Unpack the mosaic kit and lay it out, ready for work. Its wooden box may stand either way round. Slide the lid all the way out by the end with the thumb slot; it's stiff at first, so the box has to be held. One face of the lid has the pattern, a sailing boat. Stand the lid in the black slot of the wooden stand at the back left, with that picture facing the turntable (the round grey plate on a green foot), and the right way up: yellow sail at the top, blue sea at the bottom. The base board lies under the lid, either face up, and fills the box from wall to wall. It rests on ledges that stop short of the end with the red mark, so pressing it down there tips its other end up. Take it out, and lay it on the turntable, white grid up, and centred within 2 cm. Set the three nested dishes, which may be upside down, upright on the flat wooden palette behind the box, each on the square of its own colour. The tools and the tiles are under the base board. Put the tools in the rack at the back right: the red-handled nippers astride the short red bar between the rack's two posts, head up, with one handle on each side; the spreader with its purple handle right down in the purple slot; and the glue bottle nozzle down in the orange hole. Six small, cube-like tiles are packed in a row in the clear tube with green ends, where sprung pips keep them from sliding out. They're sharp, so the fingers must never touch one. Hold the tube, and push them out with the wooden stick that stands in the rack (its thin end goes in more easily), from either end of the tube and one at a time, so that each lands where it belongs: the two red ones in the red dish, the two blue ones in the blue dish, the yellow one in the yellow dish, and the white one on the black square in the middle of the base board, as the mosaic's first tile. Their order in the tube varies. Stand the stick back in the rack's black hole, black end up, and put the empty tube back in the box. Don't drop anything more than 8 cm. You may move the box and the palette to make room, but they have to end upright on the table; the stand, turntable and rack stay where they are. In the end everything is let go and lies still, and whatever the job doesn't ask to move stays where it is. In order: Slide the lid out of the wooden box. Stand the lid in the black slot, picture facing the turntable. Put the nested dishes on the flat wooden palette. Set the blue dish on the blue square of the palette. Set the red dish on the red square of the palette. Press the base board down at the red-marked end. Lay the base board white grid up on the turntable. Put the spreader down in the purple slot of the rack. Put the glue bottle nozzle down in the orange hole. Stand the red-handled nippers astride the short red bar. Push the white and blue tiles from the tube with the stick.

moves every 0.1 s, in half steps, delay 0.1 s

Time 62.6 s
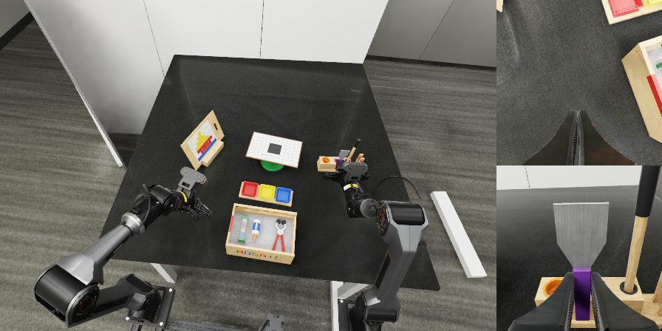C555 R599723412500520598600502500014 L467705355521588542589500455000

R506484501508502497490
R502484502508500497490
R502484502506500497490
R502486500506502497490
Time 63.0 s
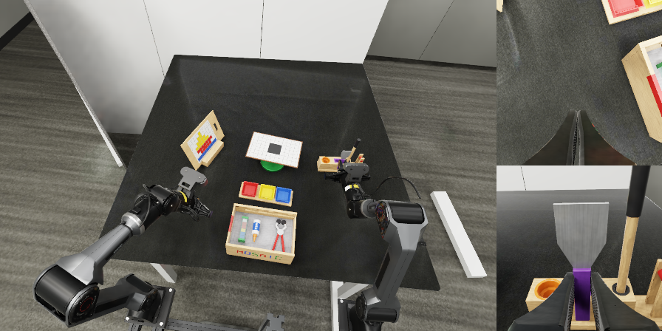C555 R599722412500519598600501500014 L467705355521588542589500455000

R502486500
R500488500
R500492500
R498494500
